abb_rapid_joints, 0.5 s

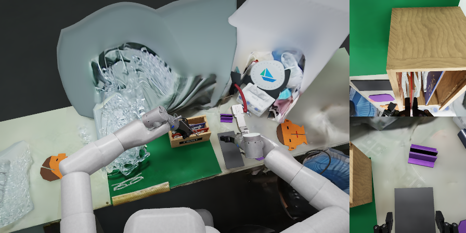R joints 56 67 -75 -107 111 37 -43, 470 -288 84, 50 5 -87, 11 -99 0, 67. L joints -80 13 92 -66 127 -40 36, 495 -102 111, 9 -55 -83, 99 15 1, 3. Camera 73 -12 1133, 44 -2 -90, -6 -100 -1
T_ROB_R: MoveAbsJ [56.1,66.6,-74.5,-106.6,110.8,36.7,-42.6], vmax, fine, tool0;
T_ROB_R: g_MoveTo 66.6;
T_ROB_L: MoveAbsJ [-80.4,13.0,92.4,-66.3,127.5,-40.3,36.1], vmax, fine, tool0;
T_ROB_L: g_MoveTo 2.8;

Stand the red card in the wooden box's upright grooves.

T_ROB_R: g_MoveTo 67.0;
T_ROB_L: MoveAbsJ [-79.3,12.6,92.8,-65.5,127.8,-39.3,35.7], vmax, fine, tool0;
T_ROB_L: g_MoveTo 0.0;
